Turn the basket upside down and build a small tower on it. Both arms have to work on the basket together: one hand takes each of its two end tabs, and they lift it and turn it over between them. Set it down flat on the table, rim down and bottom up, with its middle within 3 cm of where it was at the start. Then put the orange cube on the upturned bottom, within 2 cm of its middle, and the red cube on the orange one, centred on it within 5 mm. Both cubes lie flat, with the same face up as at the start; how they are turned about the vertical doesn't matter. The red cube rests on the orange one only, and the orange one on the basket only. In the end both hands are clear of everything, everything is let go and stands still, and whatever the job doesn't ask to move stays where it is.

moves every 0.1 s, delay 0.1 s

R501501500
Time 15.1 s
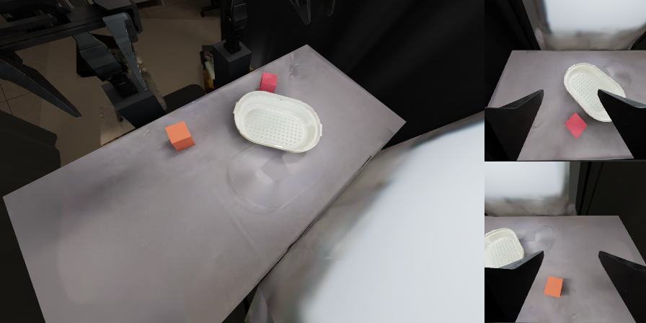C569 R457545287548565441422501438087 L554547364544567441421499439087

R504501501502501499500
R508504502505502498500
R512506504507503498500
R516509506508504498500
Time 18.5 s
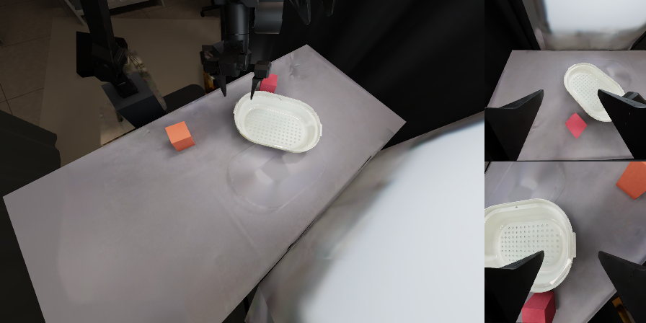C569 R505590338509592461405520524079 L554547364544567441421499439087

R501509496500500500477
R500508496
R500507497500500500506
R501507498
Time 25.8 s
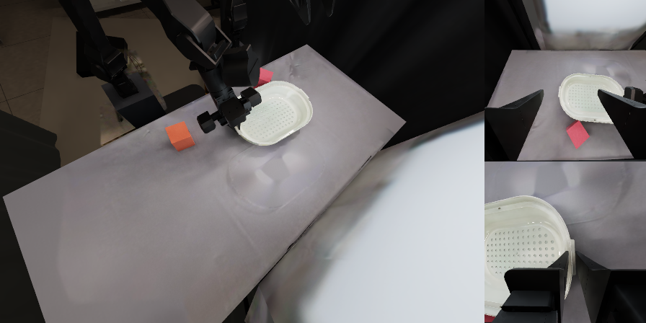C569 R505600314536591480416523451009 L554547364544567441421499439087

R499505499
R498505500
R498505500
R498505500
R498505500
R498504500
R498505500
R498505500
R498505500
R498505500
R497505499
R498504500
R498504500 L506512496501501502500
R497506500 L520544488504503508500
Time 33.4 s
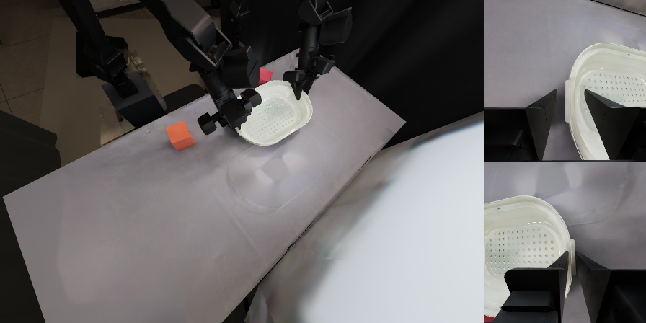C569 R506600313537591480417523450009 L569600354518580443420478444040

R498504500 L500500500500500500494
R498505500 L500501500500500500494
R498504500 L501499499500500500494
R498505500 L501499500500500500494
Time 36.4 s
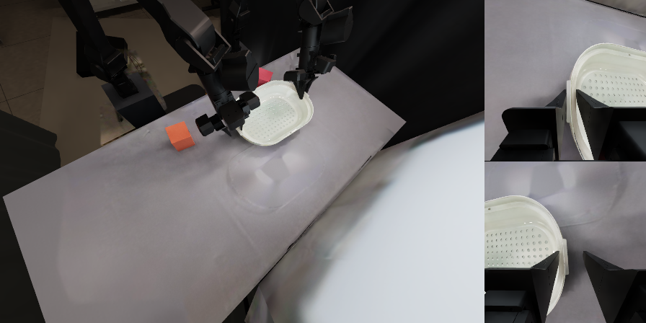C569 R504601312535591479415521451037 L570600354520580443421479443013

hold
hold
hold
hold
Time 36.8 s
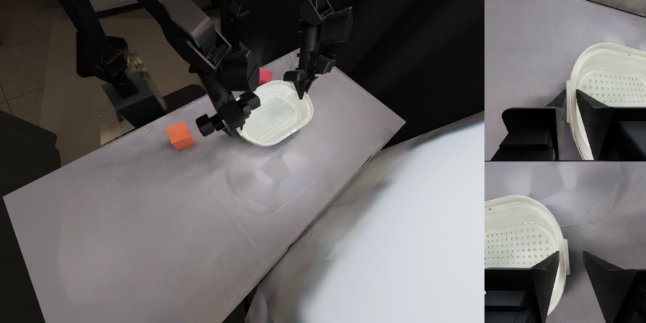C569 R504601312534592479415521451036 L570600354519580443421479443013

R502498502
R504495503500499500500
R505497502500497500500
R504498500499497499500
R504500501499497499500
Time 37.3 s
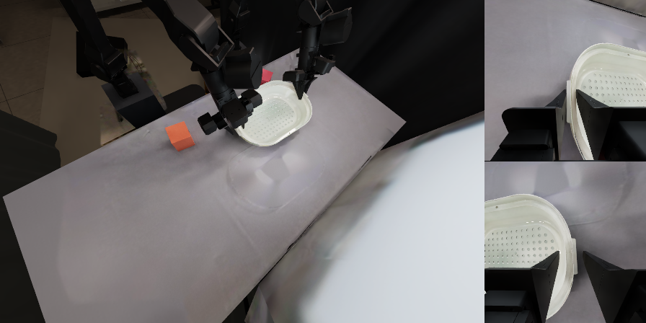C569 R506600313535592481417521449037 L569600354518580443420478444013

R503500501500497500500
R503501500
R502502499500498500500
R502503499
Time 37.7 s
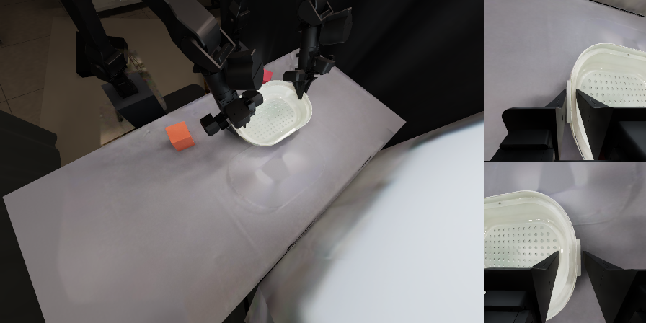C569 R507601314536592482419521446037 L569600354518580443420478444013

R501502499
R500503499
R500503499
R500504498
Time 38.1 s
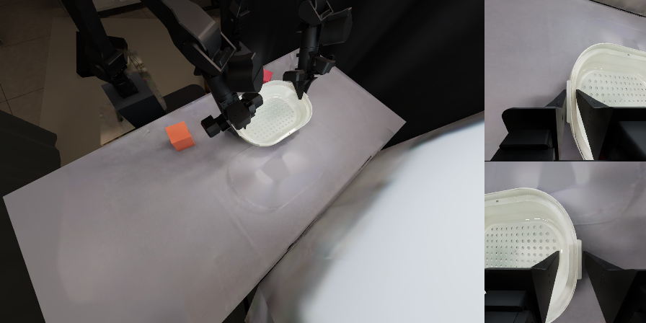C569 R507602314536592482419521445037 L569600354518580443420478444013

R500504498
R501502499
hold
hold
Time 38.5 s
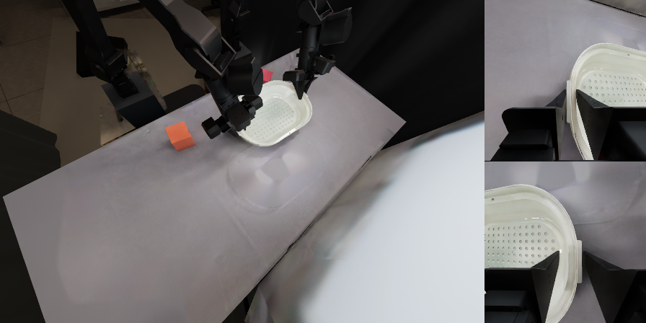C569 R508604314536592482419521445037 L569600354518580443420478444013

hold
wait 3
R499500499500499500463
R498499498500499500463
R499500499500500500478
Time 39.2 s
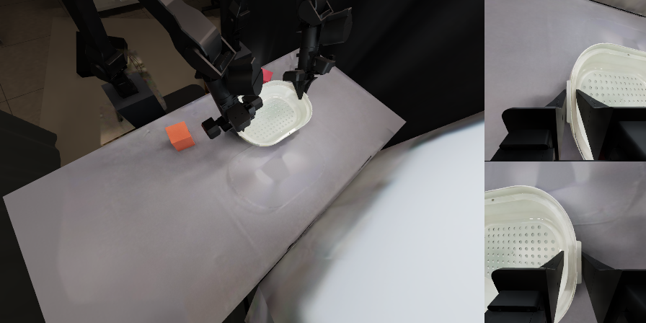C569 R508604313536592483419521445018 L569600354518580443420478444013

R499500500500500500487
R499500500500500501487
R499501499499500501487
hold
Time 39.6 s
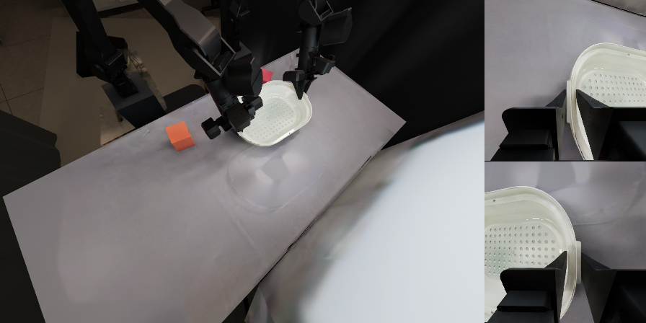C569 R508603313537592483420522445013 L569600354518580443420478444013

hold
hold
hold
R501495498500499500490 L499495500500498500500
R502489495500497500490 L498491500
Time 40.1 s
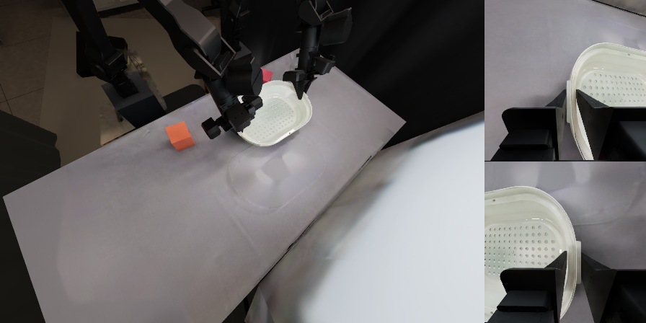C569 R508603313537591483420522444013 L569600354518580443421478443013

R503486494500496500490 L499487500500497500500
R504486494500497499490 L499487501499496500500
R503489495500497499490 L499489501500497500500
R504489494497497497490 L499490500
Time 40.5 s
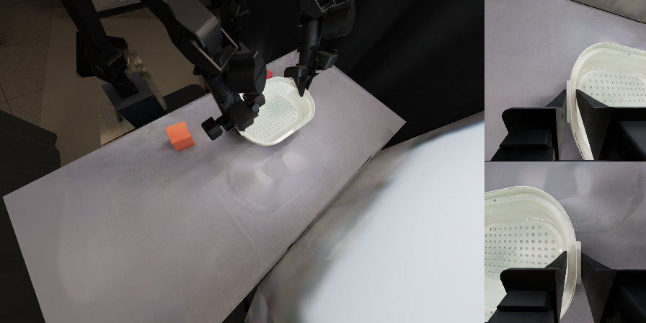C569 R509599311537591484422522441013 L568596354520580444423478440013

R505487493494497495490 L499490499500499500500
R505486493492497494490 L499488499
R504488493493498494490 L499490499500499499500
R505488493492498493490 L499491499
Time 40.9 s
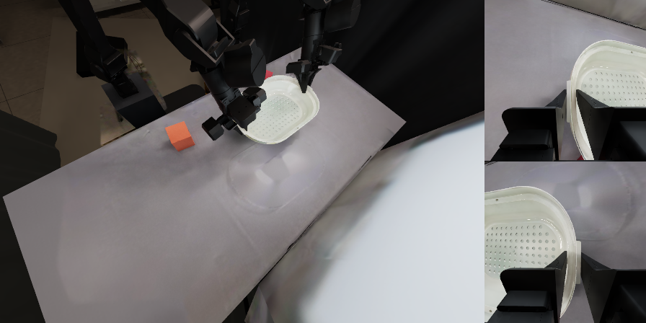C569 R510595309543588480426522437013 L568592353522580444424478439013

R506487493491497492490 L499490499
R506486492491497492490 L499489499500499500500
R504490495494498494490 L499494500
R504490495494498494490 L499494499
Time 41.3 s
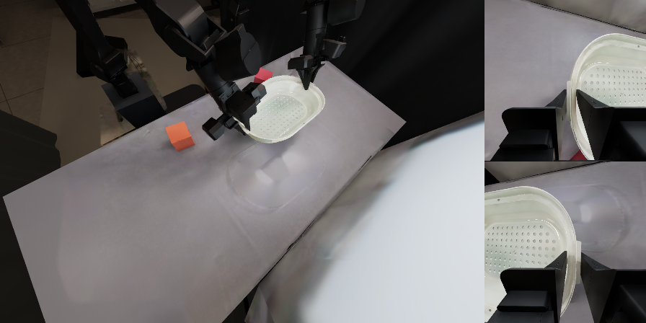C569 R512590306552581473430521431013 L568588353523580444424479438013

R505487494492498492490 L499492499500500499500
R506485492490498491490 L498490498
R506485492490497490490 L499490498501500499500
R507485492490497489490 L499491499
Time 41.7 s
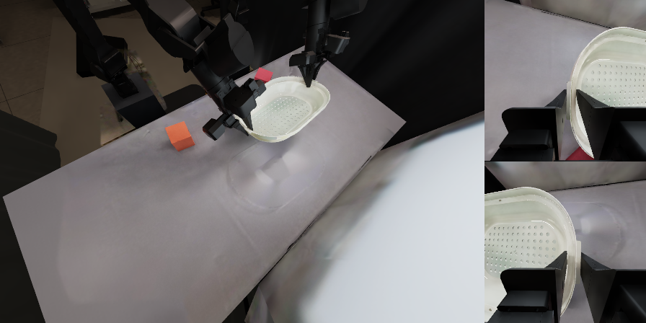C569 R514586303561571465435520427013 L568584352524579444425479438013

R506486494491498490490 L499492499501499499500
R505486494490498490490 L499492498
R505484493489497488490 L499492498501500499500
R505487494491498490490 L499494499
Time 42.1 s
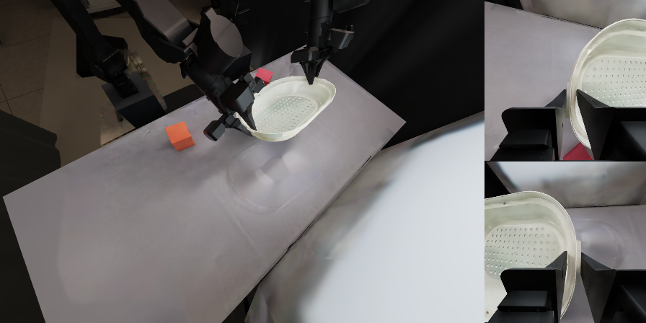C569 R516581300571557459440518422013 L568581352526580445425481437013

R505487495491498490490 L499494499502500498500
R505486494489498488490 L500493498
R504489495492498491490 L499495498
R504489496492498490490 L499495499501501499500
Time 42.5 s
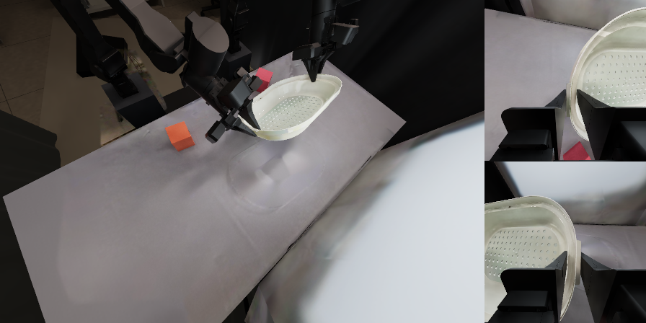C569 R518577298579541455445515418013 L568578351528580447424484437013

R504489495489498487490 L499495499502501498500
R504487494487498484490 L500493498503501498500
R504485495487498484490 L499493498503500498500
R503488497487499484490 L499495499503500498500
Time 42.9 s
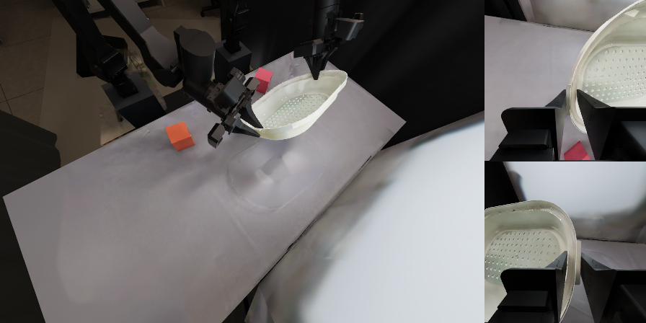C569 R519573296586520452450512414012 L568575350529580448423487437013

R502488498486499484490 L500496499503501497500
R502490498487499485490 L500498499503501497500
R501491498488499485490 L499499499503501498500
R500492500490499488490 L500499500503500499500
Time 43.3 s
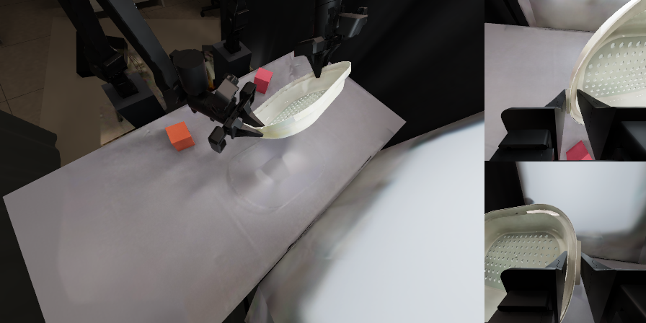C569 R520570294588493452453507412013 L568572349532580450422493437014

R500493501492500490490 L500500501503500499500
R501495501496500494490
R500497500 L499502501
R500496500 L499502500
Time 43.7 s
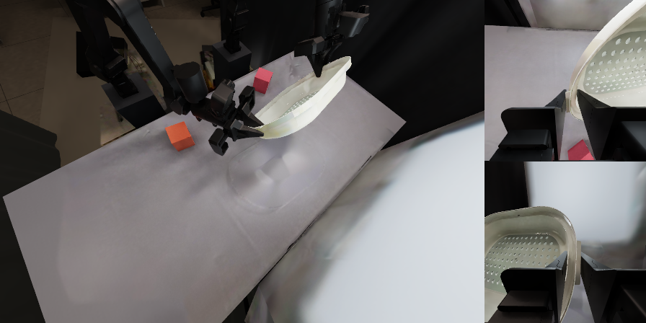C569 R520569294586480454453504412013 L569572349534581452422495437014

R500497501 L499502500
R500497500 L500502500
R501496500
R500497500
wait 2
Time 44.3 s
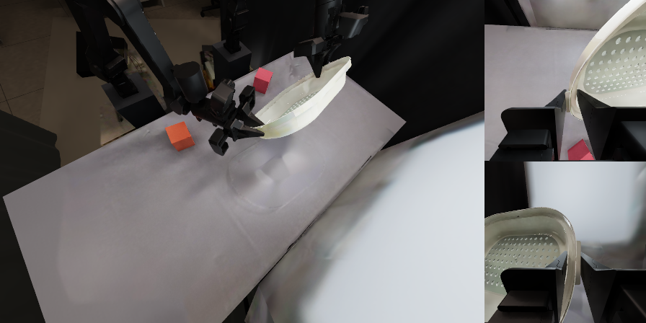C569 R520568294586480454453504412013 L568572349533581452422495438014

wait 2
R502501498500500502509 L502501499497500496490
R504503498500499505500 L504502498494500493490
R506505497500499507500 L505503496491500489490
R506508496500500509500 L507503495490500487490
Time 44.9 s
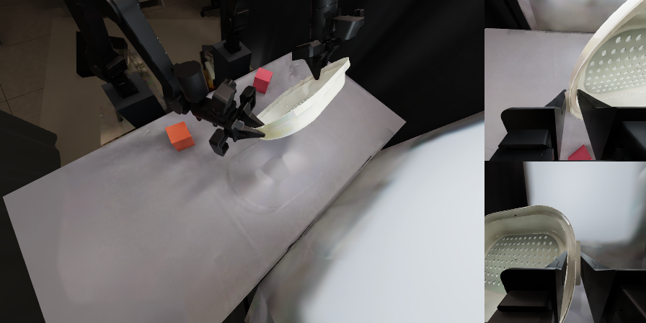C569 R521569293587483454453503412013 L569574349537577448422496438014

R507509495500500509500 L508504495489500486490
R508509495501500509500 L508503494488500485490
R508509495501501509500 L509503494488500485490
R508510494500501510500 L509504494488500485490
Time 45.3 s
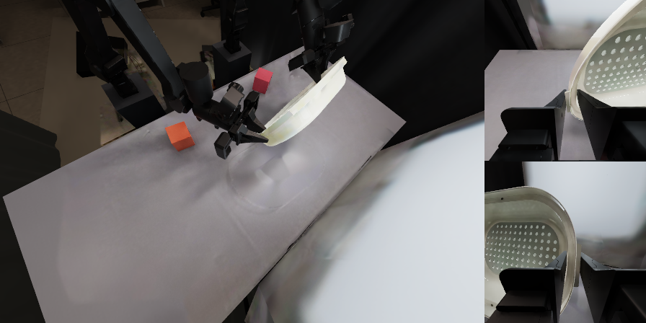C569 R524572291588494454453498412014 L572576346551559438422501438014

R509511494500502510500 L509505494488500486490
R510512494501502509500 L509507494489500486490
R506508497501501505500 L506503496493500491490
R505510496501501505500 L505503497494500492490
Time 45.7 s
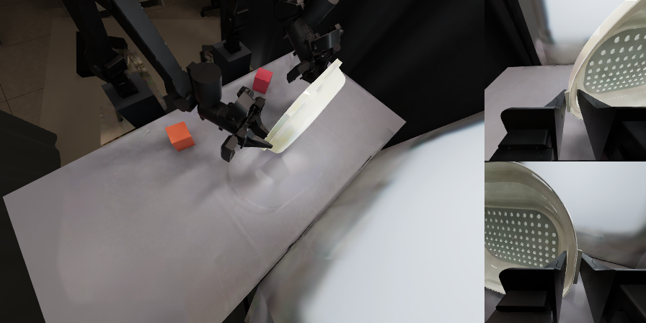C569 R527575289587504452452493413014 L575578344560539430422506437014

R506510496501501506500 L507503495492500491490
R507511496501501507500 L507506495492499490490
R504512497500501505500 L504506497494500492490
R502513500500501504500 L502507500496500495490
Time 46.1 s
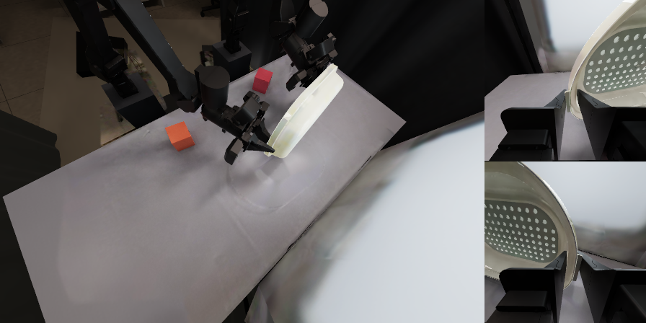C569 R529579287586510451452490413014 L577581343564526427423509436014

R500512501 L500507500497500496490
R500511500501501503500 L500506500497500496490
R500511500 L500504500497500496490
R501511501 L501504500498500497490
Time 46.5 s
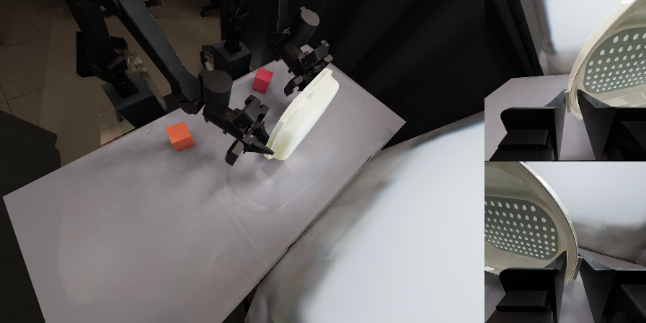C569 R530581287586512450451489414014 L578583343565519426424510436014

R500510501501500502500 L500504500
R498510502 L499504501
R497511503 L497504502
R496511504 L496505503
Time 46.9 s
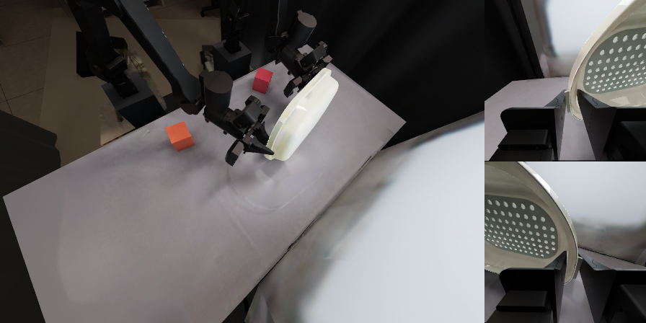C569 R530582287585512449450489414014 L578583343565515426424511436014

R496512503 L497506503
R496512503 L497507503
R497512504 L497507503
R496513504501500503500 L496508503
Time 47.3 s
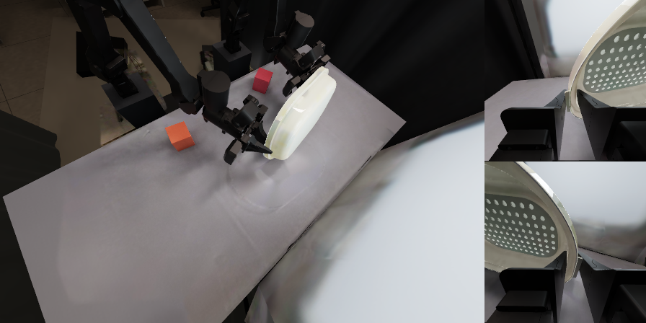C569 R529582288586511449450489414014 L577584344565514426424511435014

R496514504501500503500 L496507503
R496513504501500503500 L496508503
R496514503501500503500 L496507503
R496514503502500503500 L496508503
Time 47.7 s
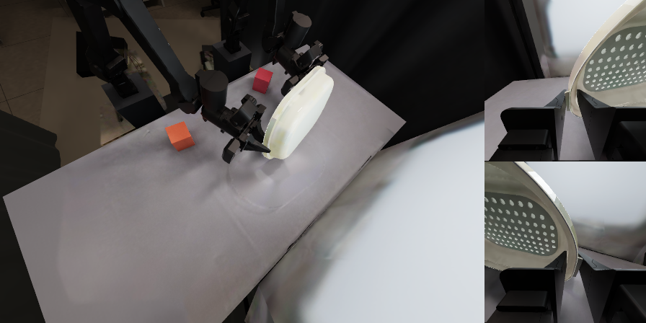C569 R528582289585510449450488414014 L576584345566513426425511435014

R496514503502500503500 L497507502
R497514503502500503500 L497507502
R498513502501500503500 L499507502
R498513502501500503500 L499506501
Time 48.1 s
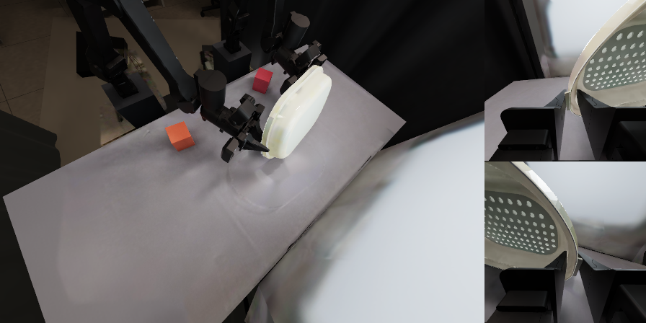C569 R527582290585510449450488414014 L575584345566512426425511435014

R498512502502500503500 L499505500
R498513501502500503500 L499506501
R499512501502500503500 L499506501
R498513501502500503500 L499506501
R498512501502500503500 L499505501
R498512501501500503500 L499506500
R498512501501500503500 L499506501
R499512501502500503500 L499506501
R499513501502500503500 L499505501
R498512501502500503500 L499505501
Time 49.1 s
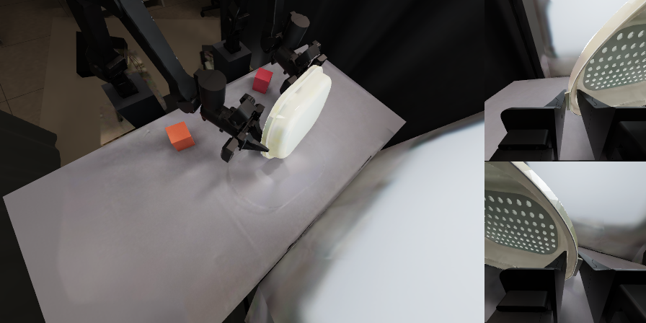C569 R527583290585510449450488414014 L575584345566512426425511435014

R497513503502500503500 L498506502501500501507
R496514504502500503500 L496507503
R495514505 L495507503
R495513504 L495507503
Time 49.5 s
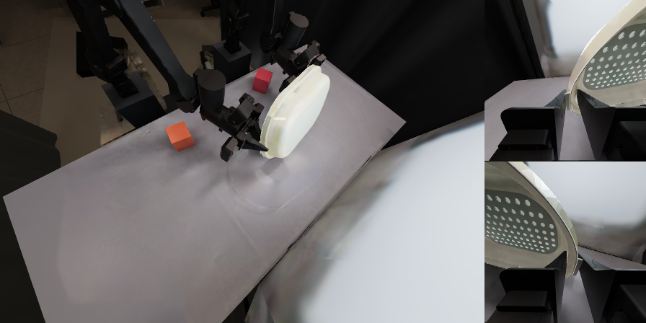C569 R526583290585510449450488414014 L574584346566512426425512435014

R495513504 L496508504
R495513504 L496507504
R495514504 L495507503
R495513504 L495507503
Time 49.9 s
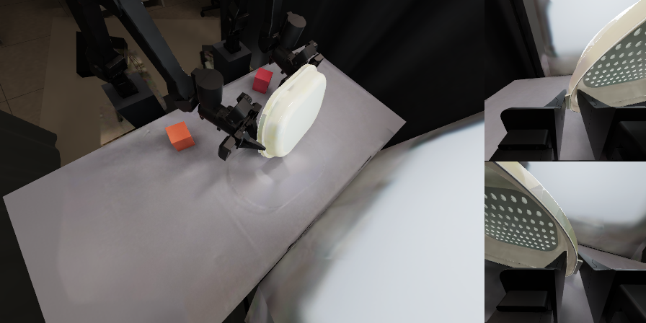C569 R525584291585511449450488414014 L573585347566512426425512435014

R495512503 L495507504
R495512504 L496506504
R495511503 L496506503
R496512503 L497506503
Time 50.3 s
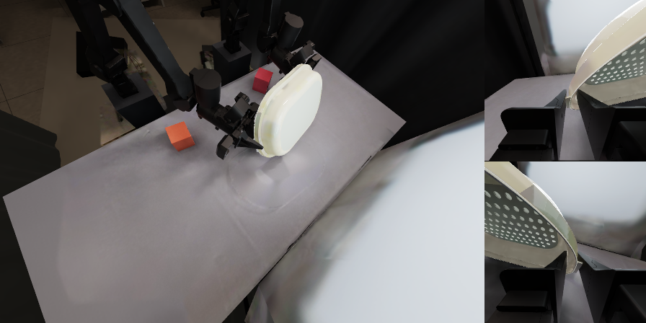C569 R523585293585511449450488414014 L571586348566513426425512435014

R497511502 L498505502
R498509502 L499504501
R499509501 L499504500
R499510501 L499504501
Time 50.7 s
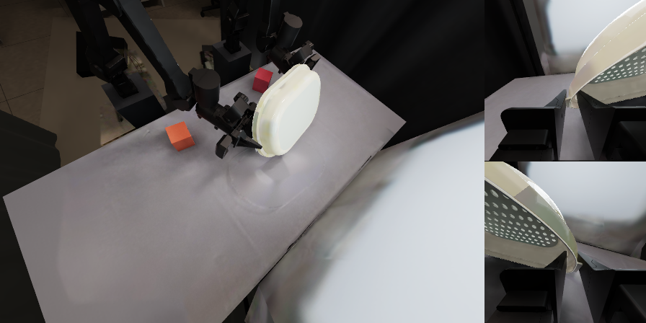C569 R523585293585512449450488414013 L571587349566513426425512435014

R499509501 L500503501
R499507501 L500504501
R499507501 L499504500
R499507501 L499504500
R499507501 L499504500
R499507501 L499504500
R499507501 L499504500
R498507500 L499504501
R499507501 L499503501
R499508501 L500504501
R498510502503496504515 L498505501502503504515
R497510503506493506515 L496506502504507507515
R495509505509490508507 L494507503506510510508
R495503505510488508500 L493503503506512511500
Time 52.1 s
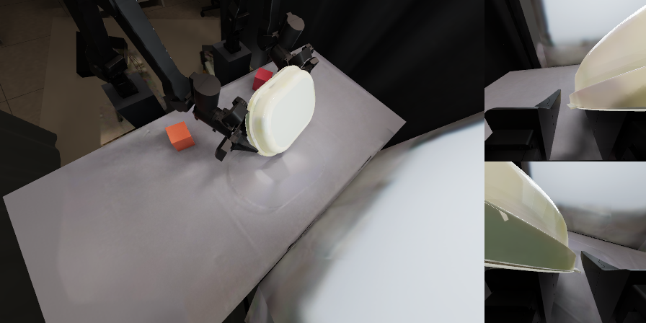C569 R522590294587521455457490411029 L570591350561523424421510440029

R494505506510488510500 L492505504507513512500
R493506507510488511500 L491506505508513512500
R491508507507490512500 L490507505510511510500
R491509508505492512500 L490507506510508507500
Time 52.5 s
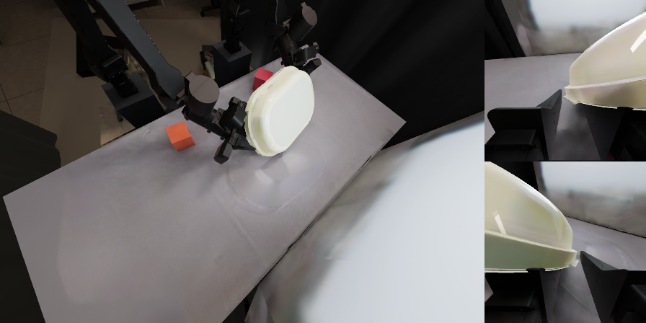C569 R519593297588539474472499404028 L567593352542540419411500454028

R492508507503494510500 L491506506509506505500
R492511507503495511500 L492507506509505505500
R491512507503494512500 L491508506510506505500
R491510506502495512500 L492508505510506504500
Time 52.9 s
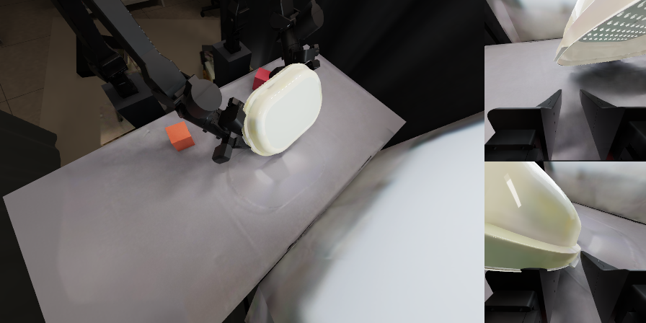C569 R516596299584551482479500402028 L563596354533553422408499461028

R491511506502495512500 L493509506511506504500
R492511505502494512500 L494509507511506504500
R492510504501494511500 L494508506510505503500
R492507501501496509500 L497506507508504502500
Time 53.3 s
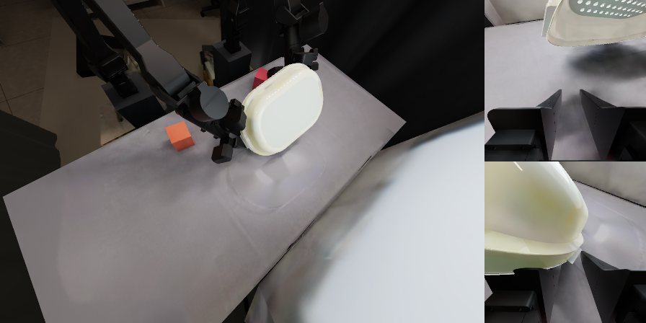C569 R512600302574566491488500401029 L560601358522568430405499469028

R492505497501497506500 L501503508505503501500
R492504496500497505500 L503503509504502502500
R492503495500498504500 L502501507504502501500
R493502497500498504500 L502501507503502501500
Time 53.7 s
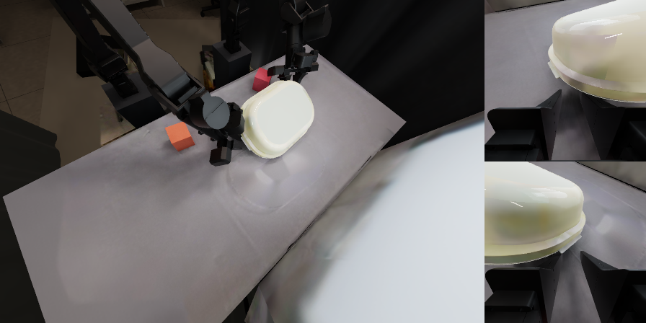C569 R509602301569572495492501400028 L560603361518573434404499472028

R494502497500498503500 L501501506503502501500
R496501498 L501500504
R497500497 L502499502
R496500497 L503499503
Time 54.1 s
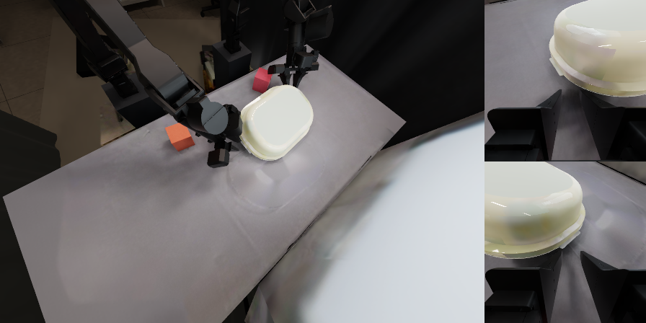C569 R507603300566575497495500400028 L561604364515577438403498474028

R496499496 L503498503500499500500
R496499496 L503498503
R497499497 L503498503499498500500
R497499497500500501500 L503498503
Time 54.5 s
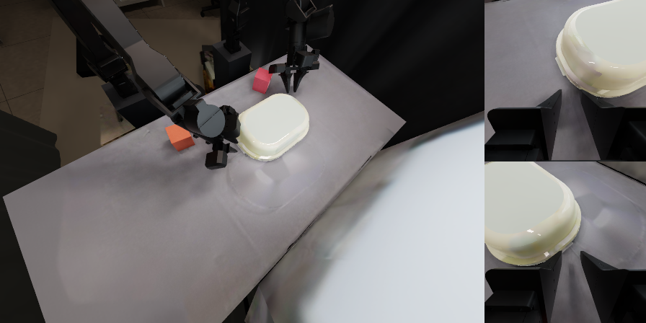C569 R505603299566575497495501400028 L561604365516577438404498474028

R497499497 L502497503
R497499497 L503497503499499500500
R497499496 L503498503500498500500
R497499496 L503498503
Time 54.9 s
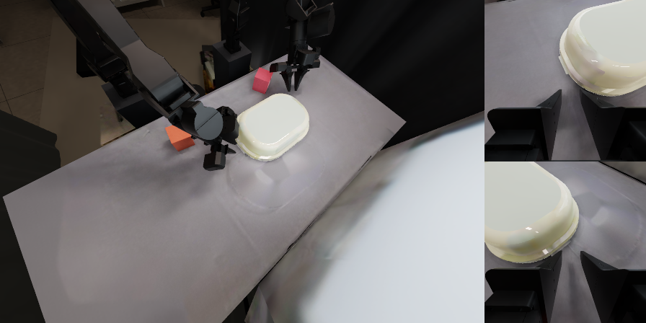C569 R504603298565576497495500400028 L563603367517577438404498471028

R497499496 L502498503
R497498496 L502498503499499500500
R497500498 L502498502
L501498500
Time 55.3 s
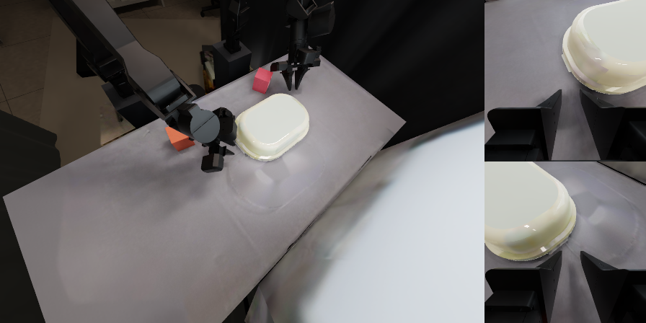C569 R503603297565576497495500400028 L564603368518577439405498470028

L501498499
L500498499
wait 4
R496497497500502500540 L505496503500497500540
R492493494500505501540 L508493506501494500540
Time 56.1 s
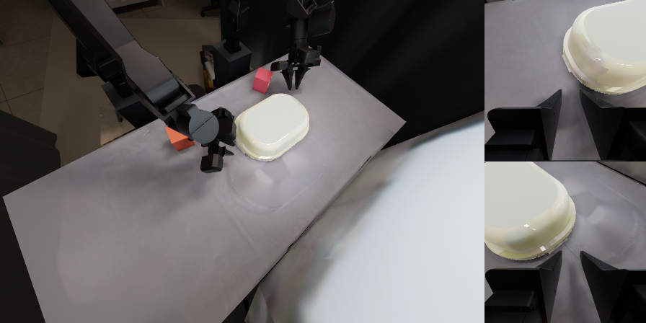C569 R502602296565576497495501400035 L564603368518577438405498469035

R492492493500505501540 L509493506501494500540
R494491494500505501522 L507492505501495500522
R494490495501505501508 L507489506501495501509
R493488494500506502500 L507488506502495501500
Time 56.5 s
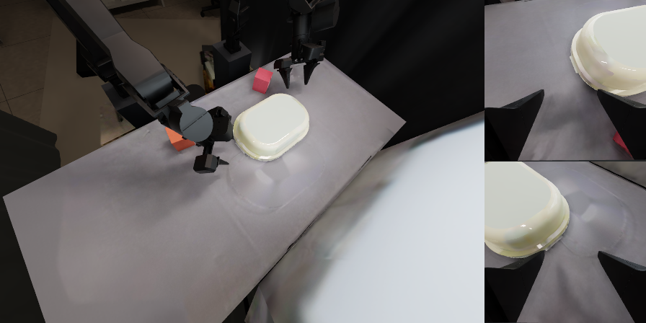C569 R499600294564577493488501401085 L567600370523577441407499463085

R494490495500505502500 L505490504502496501500
R496489496500504502500 L504489503502496501500
R497487496501504503500 L504486503502496501500
R498487498501503503500 L503489502503497501500
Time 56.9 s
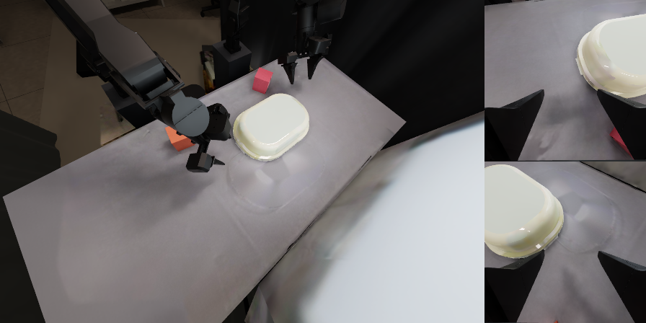C569 R497595292561579489482501402085 L569595372525579445410498457085

R499493498 L501494501
L500498500
hold
hold
